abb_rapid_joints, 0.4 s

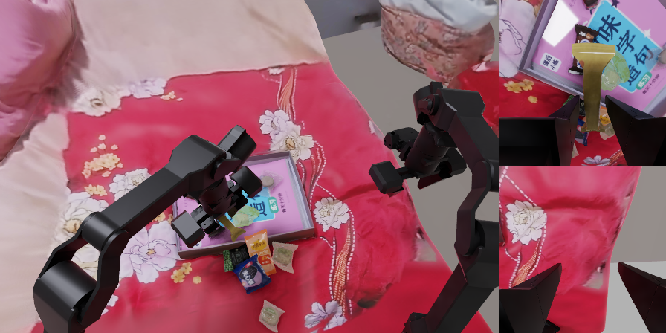R joints -63 106 88 -74 0 -24, 321 -402 108, -3 0 -100, 14 -99 -1, 69. L joints 10 124 110 -70 1 -76, 318 -5 91, 7 -9 -99, 53 -84 11, 30. Camera -57 -3 803, 57 -9 -82, -15 -99 0
T_ROB_R: MoveAbsJ [-63.3,105.5,88.3,-74.5,0.3,-23.7], vmax, fine, tool0;
T_ROB_R: g_MoveTo 69.4;
T_ROB_L: MoveAbsJ [9.8,123.9,110.3,-69.8,0.6,-76.4], vmax, fine, tool0;
T_ROB_L: g_MoveTo 29.9;

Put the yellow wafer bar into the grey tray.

T_ROB_R: g_MoveTo 70.4;
T_ROB_L: MoveAbsJ [17.0,138.3,131.3,-64.9,1.1,-88.8], vmax, fine, tool0;
T_ROB_L: g_MoveTo 25.5;
